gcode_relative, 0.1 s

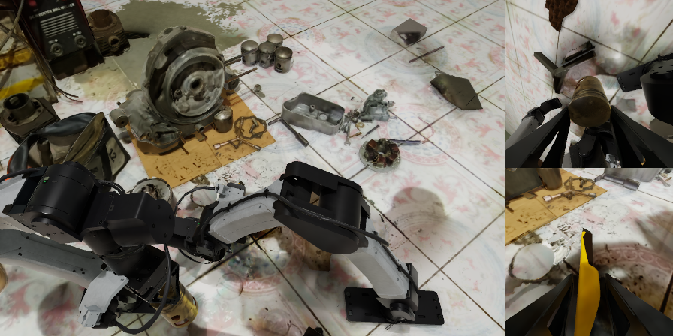R 212 71 15, 77 -15 -62, -19 -98 1, 46. L -40 165 205, -22 -34 -91, 44 80 -41, 57. Camera -210 10 801, 58 2 -81, 4 -100 0

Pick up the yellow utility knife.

T1 G91 G1 X0.0 Y0.0 Z0.0 A0.0 B0.0 C0.0 S45.0
T2 G91 G1 X0.0 Y0.0 Z0.0 A0.0 B0.0 C0.0 S15.5
